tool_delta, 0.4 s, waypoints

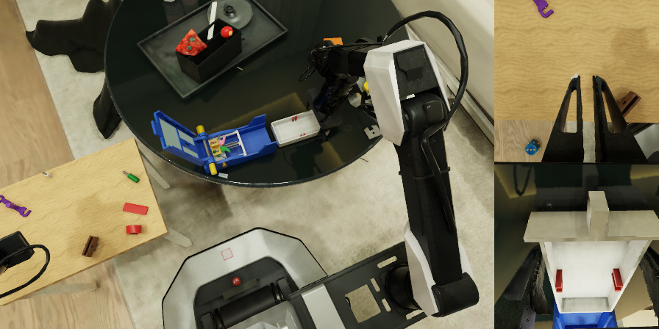R 179 717 382, -15 99 -7, 33 -1 -95, 67. L -448 591 60, -24 82 52, 90 -1 44, 11. Camera 742, 0 94 34, 100 0 0

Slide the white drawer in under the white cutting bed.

R488495492502501499487 L500500500500500500499
